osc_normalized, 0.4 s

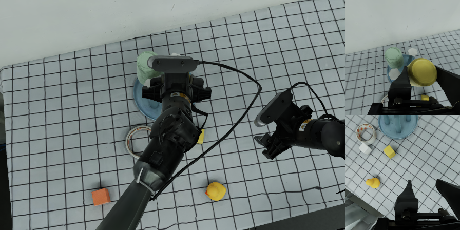R 299 -223 112, 33 20 -92, 51 -86 -1, 58. L 461 -47 163, 68 -21 -70, -30 -96 -1, 61. Camera 202 20 778, 28 -5 -96, -27 -96 -3

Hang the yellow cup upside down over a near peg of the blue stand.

[0.000, 0.000, 0.000, 0.000, 0.000, 0.000, -0.14, -0.002, 0.004, -0.112, -0.014, -0.008, 0.005, -0.11]
